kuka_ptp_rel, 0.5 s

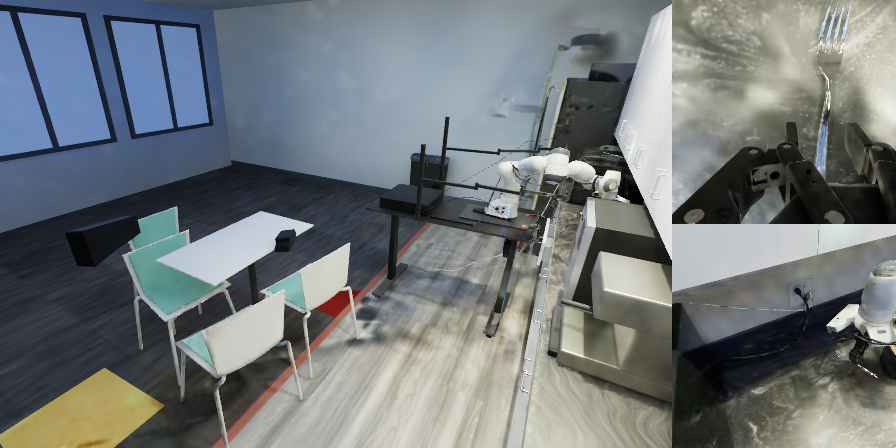R joints -59 66 75 -118 -82 113 -143, 575 79 72, 7 -7 -100, 31 -95 9, 41. Camera 162 -2722 1048, -46 78 -41, 86 51 0

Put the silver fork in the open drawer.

PTP_REL {A1 2.03, A2 0.91, A3 -3.64, A4 2.81, A5 -1.03, A6 1.98, A7 -0.56}
GRIP(35.3)
